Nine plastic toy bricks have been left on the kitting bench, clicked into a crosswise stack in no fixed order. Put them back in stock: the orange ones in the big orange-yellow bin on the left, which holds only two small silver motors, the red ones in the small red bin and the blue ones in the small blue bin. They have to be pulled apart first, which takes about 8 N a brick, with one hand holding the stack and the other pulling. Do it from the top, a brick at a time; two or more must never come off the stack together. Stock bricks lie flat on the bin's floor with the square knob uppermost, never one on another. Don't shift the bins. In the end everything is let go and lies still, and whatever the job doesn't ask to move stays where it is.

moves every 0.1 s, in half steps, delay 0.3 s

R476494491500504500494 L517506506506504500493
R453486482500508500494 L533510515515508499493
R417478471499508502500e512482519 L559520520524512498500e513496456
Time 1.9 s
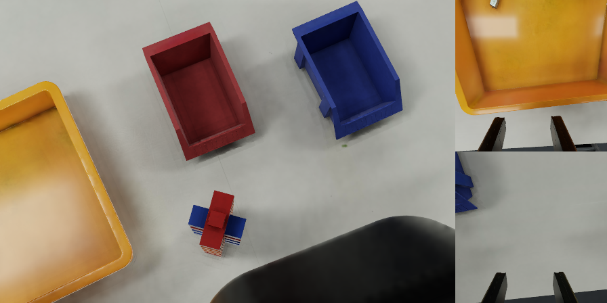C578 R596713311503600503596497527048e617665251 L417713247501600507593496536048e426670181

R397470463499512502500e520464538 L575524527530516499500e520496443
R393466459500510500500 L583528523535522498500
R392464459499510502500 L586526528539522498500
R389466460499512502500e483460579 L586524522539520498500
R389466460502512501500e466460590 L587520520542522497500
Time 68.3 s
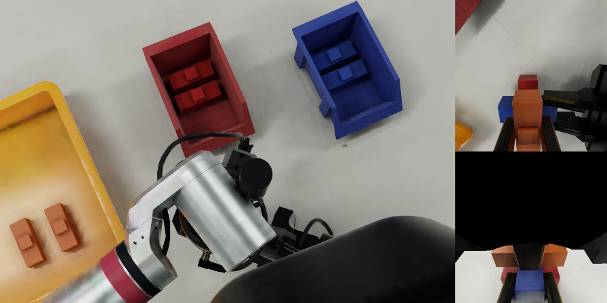C578 R500742271408523532533500594026e595680225 L497735271499600500595500467026e448672229

R506506502e507498509 L506484502
L502490505e491488512
R497500497 L500494504e491488512
L498496506
L501496503
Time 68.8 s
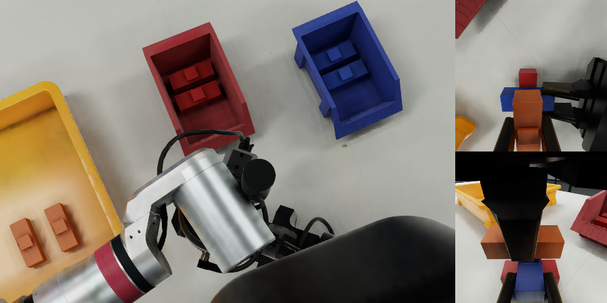C578 R501742271408523533534499594026e595680226 L497732271500600499594500467026e446669232

L503496503
L503496503
L501498503
hold
hold
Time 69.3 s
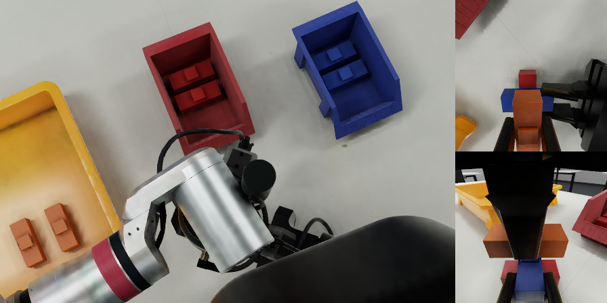C578 R501742271408523533533500594026e595680226 L497732271499600500594500467026e445668233

R500500500500500500517 L478486507500492500490
R500500500500500500517 L456472513500484500490
R500500500500500500512 L417468526500472500490
L391472533500464500490e429464490
L374482533499460502490e427460485
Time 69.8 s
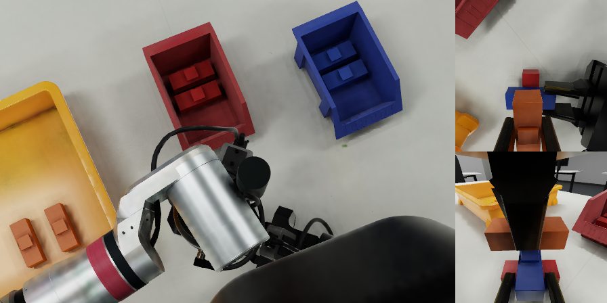C578 R500742271408523533533500594035e595680226 L494729272500600500595500470026e443667232

L372486537499460502490
R515500495 L373490535500458500490
R530500490 L374494533500458500490
R537494486 L373496531499458502490
R537488488 L375496530499460502490
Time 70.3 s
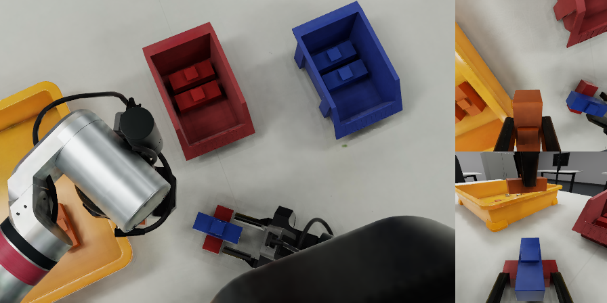C578 R501742271408523533533499594041e596680226 L465723281500600500600500503026e428659229

R527482491 L382516528500462500490
R517478496 L388532530500464500490
R507484498 L434562516500478500490
R503496499 L480584507500492500490
L501582496
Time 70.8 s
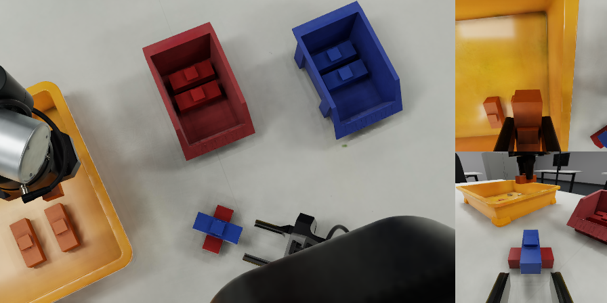C578 R508739268408523532533499594041e602677223 L433725290500600500592500539026e422655227

L498566493
L500542496
L501526496
L500516500
L500510500
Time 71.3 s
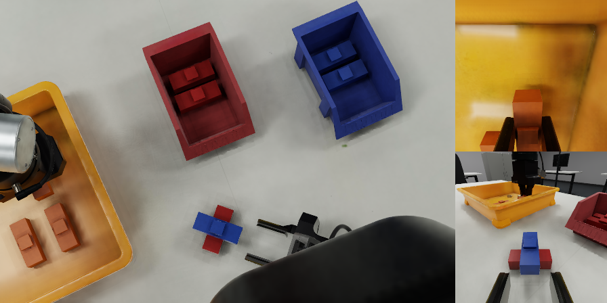C578 R509738268408523532533499594041e603676223 L427742291500600500589500545026e428658230

L500504500500500500514
L500502500500500500513
L498502499500500500509
hold
hold
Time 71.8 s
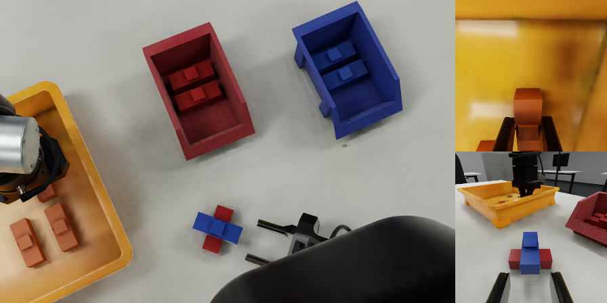C578 R509738268408523533533499594041e604676223 L428745291500600500589500545032e430659231

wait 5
R501498498498500495500 L501482498
R501496496495500490500 L501464498
R500492494494498483500 L498442499500500500505
R500490494491498477500 L499426497500500500505
R498486495490496475500 L531430486517512496500
R496484499490496470500 L563444470531524491500
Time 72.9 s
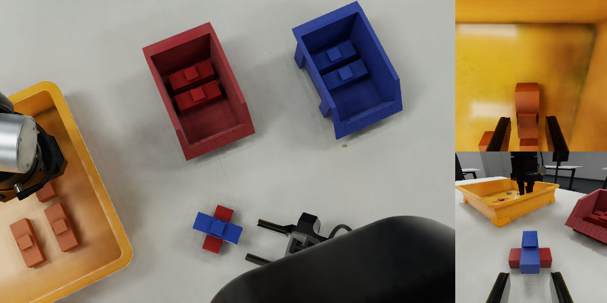C578 R509738268410529532534500594041e606675224 L428740292500600500589500545038e427658229

R490480505488496465500 L580472447536528490500
R485480507486498463500 L583484444540530490500
R479480509489496462500 L589498440542530490500
R477484509487496461500 L587504441543528493500e503524386
R479484509487496461500 L593506441543528495500e520530390
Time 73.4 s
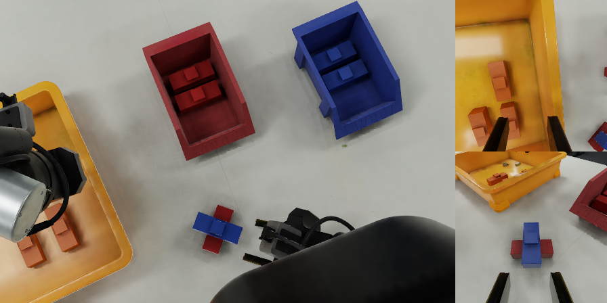C578 R509736268422556526533502594041e613670239 L442725287508597524595485527041e416657211

R479486509488496459500 L597506447545526496500
R477490509488498459500 L599508443544524497500
R477490510489498462500 L596512438543520499500
R481494512490498460500 L589526435540518500500
R480492514490500460500 L581540433540516500500
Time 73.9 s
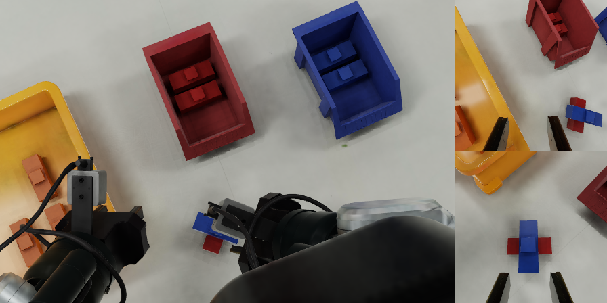C578 R505734270449585515533503594041e600670263 L466724275523577559597478492041e420663183

R477490509491500462500 L565560441540512502500
R479492505490500464500 L555574450537508503500
R482494502492500471500 L540572473533502504500
R487494501496498477500 L530564488529498502500
R494496498496498481500 L517544500521498502500
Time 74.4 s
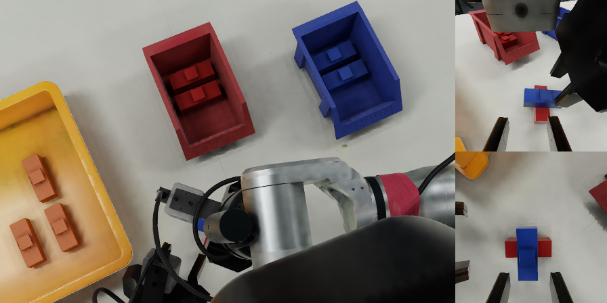C578 R500733272483599504534501594041e575671274 L486732261533547582594490468041e442670160

R494494498499500487500 L510534502513498501500
R500496500500500494500 L502514505508498501500
R502496501e495488513 L501504503
R506498502e499490513
R505498504
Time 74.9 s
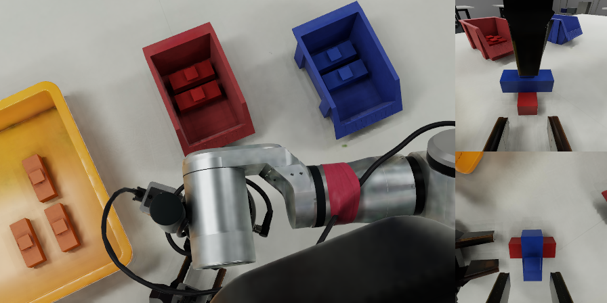C578 R497732271500600500534500594041e561669275 L492745259532530590594499467041e464677161

R506498502
R506498502
hold
hold
hold
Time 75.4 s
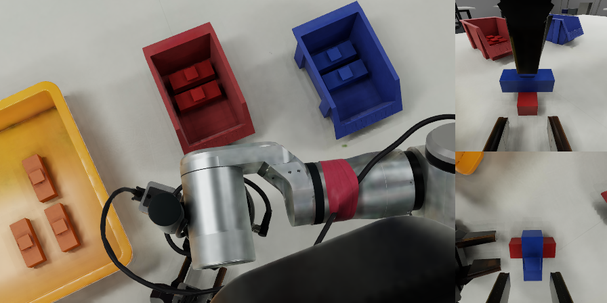C578 R497732271500600500534500594041e560668276 L492745259532529590594499467041e465678162

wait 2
R499524504 L506502519
R495548507500496500500 L513502539
R499546502 L513498539
R501532496 L511500528
R501520496 L507502515
R501512496 L505500508
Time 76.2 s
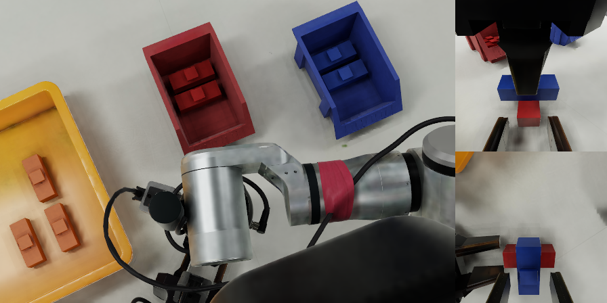C578 R497737273500600500532500595041e560668276 L494745264531529590594500467041e465679164

R501508498498500499468e495494507 L503500503500498500467
R501504498498500499468e495494507 L502500501500498500467
R500500504503502499481 L501502498498500499481
R500500504503502499484 L499504497498500499484
R501500503500500500484 L499502497500500500484
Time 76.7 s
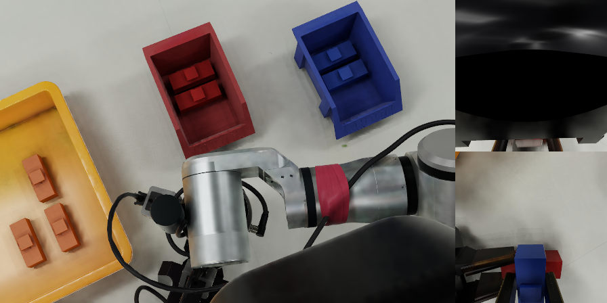C578 R497741272500600499532501595027e559668275 L495745267531529591595500468027e466680167

R501502503500500500484 L501504498500500500484
R500500504
R500496504
R501492503 Le487500499
R501488503 Le487500501
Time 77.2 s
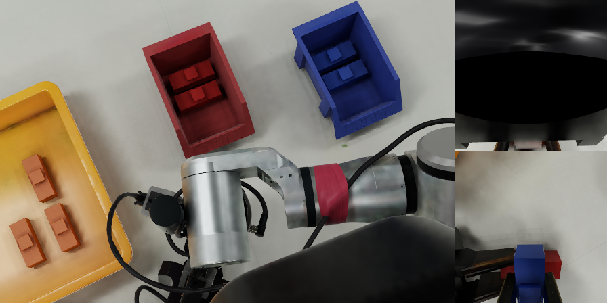C578 R497741272500600499532500595026e559668275 L495745267531529591595500468026e466680167

R499484502 L497504497
R497478501 L495506496
R497482503 L497506497
R495488496e497488514
R496492494e498488512
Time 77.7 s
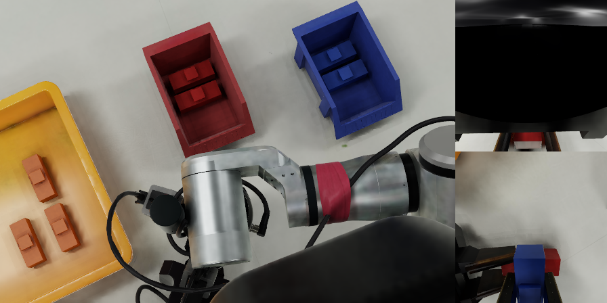C578 R497739272501600500532500595026e560668276 L495745267531528591595500467026e465680167

R498496495
R498500493
R498500493
R498500493
R498500493
